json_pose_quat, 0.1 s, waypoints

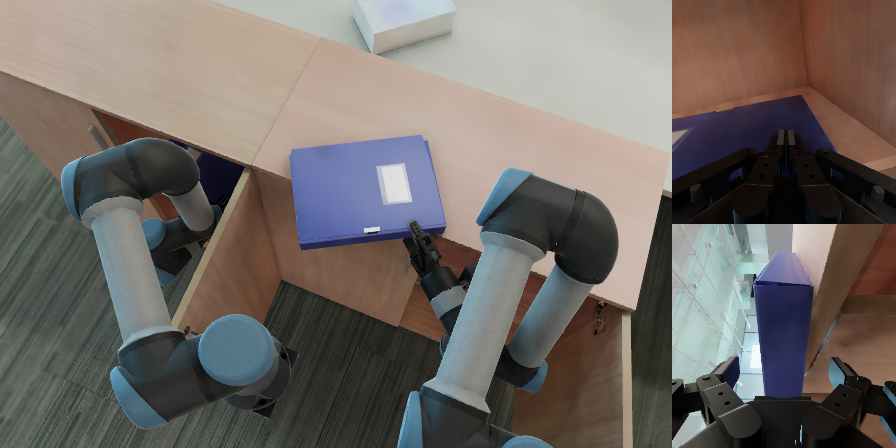R 402 68 19, 66 75 0, 0 -1 -100, 84. L 445 620 -356, 98 -14 -17, -17 -97 -17, 1. Camera -133 15 1213, 37 16 -91, 39 -92 0
{"right": {"position": [0.402, 0.068, 0.019], "rotation": [0.660, -0.663, 0.247, -0.251], "gripper": 0.084}, "left": {"position": [0.445, 0.620, -0.356], "rotation": [0.012, -0.757, 0.120, -0.642], "gripper": 0.001}}

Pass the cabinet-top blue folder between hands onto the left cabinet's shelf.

{"right": {"position": [0.401, 0.067, 0.018], "rotation": [0.661, -0.664, 0.251, -0.244], "gripper": 0.044}, "left": {"position": [0.449, 0.619, -0.356], "rotation": [0.012, -0.756, 0.120, -0.644], "gripper": 0.000}}
